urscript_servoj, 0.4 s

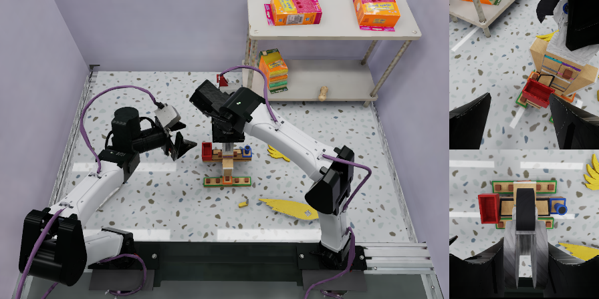R joints 53 113 119 -76 23 47, 292 3 213, 50 1 -86, 3 -100 0, 31. L joints -13 69 39 8 45 15, 310 120 198, 49 -83 -25, -86 -51 0, 72. Camera -170 15 961, 49 0 -87, 0 -100 1
servoj([0.9337, 1.9770, 2.0796, -1.3207, 0.4065, 0.8167]) # right
rq_move(163) # right
servoj([-0.2253, 1.1957, 0.6883, 0.1423, 0.7775, 0.2702]) # left
rq_move(43) # left

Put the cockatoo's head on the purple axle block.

servoj([0.9356, 2.0611, 2.1096, -1.4026, 0.3869, 0.8167]) # right
rq_move(255) # right
rq_move(40) # left
